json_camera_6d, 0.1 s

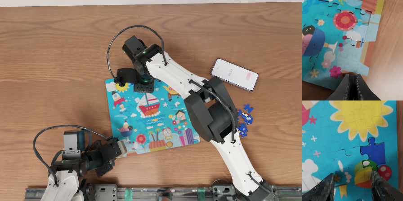R -37 -56 939, -15 28 95, 1 -96 29, 43. L -114 180 860, 60 -2 80, 44 85 -30, 0. Camera 890, -2 -33 -95
{"right": {"position": [-0.037, -0.056, 0.939], "rotation": [-0.988, -0.055, -0.145, 0.011, -0.958, 0.287], "gripper": 0.043}, "left": {"position": [-0.114, 0.180, 0.860], "rotation": [0.667, -0.530, -0.523, 0.435, 0.847, -0.304], "gripper": 0.000}}

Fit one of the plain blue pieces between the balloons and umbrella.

{"right": {"position": [0.004, -0.075, 0.898], "rotation": [-0.950, -0.298, -0.098, 0.271, -0.936, 0.223], "gripper": 0.043}, "left": {"position": [-0.119, 0.191, 0.866], "rotation": [0.693, -0.543, -0.475, 0.443, 0.840, -0.314], "gripper": 0.000}}
